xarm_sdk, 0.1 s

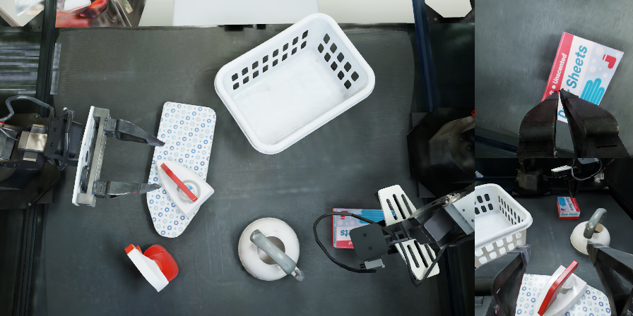R 46 -128 204, 10 97 -22, 99 -9 7, 61. L 173 266 70, 18 -19 -97, -95 -28 -12, 0. Camera 146 5 773, -19 0 -98, 1 100 -1
right.set_servo_cartesian([45.9, -127.9, 204.2, 163.5, -76.7, 101.0])
right.set_gripper_position(850)
left.set_servo_cartesian([172.9, 265.6, 70.0, -172.9, -13.4, -75.1])
left.set_gripper_position(0)

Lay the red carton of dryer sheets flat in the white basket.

right.set_servo_cartesian([45.9, -128.0, 204.4, 163.2, -76.8, 101.3])
left.set_servo_cartesian([151.9, 262.2, 43.5, -172.8, -12.8, -76.0])
